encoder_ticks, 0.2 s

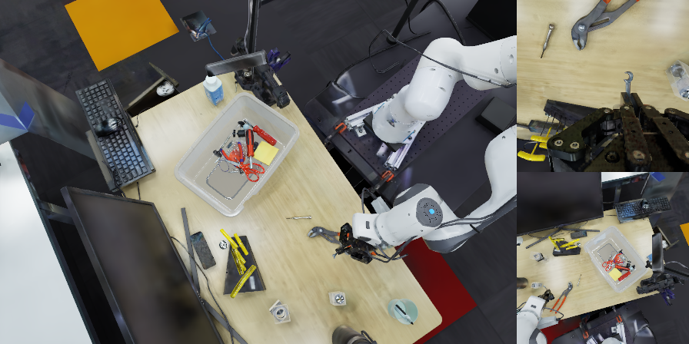R joints 115 34 -79 -146 49 165 1, 484 195 173, 42 -12 -90, 12 99 -7, 6. Camera 719 84 1252, -18 -22 -96, -77 64 0
3353,2434,1149,391,2608,3920,2060,6

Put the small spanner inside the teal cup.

3317,2369,1242,400,2639,4006,1997,0
